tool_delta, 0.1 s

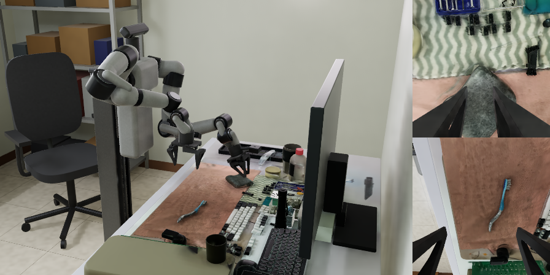R -76 690 1589, -2 100 -1, 94 1 -35, 89. L 169 809 1767, 40 90 -19, -45 1 -90, 33. Camera 863, 0 34 94, 100 0 0

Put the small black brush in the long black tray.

L513530506499496501502
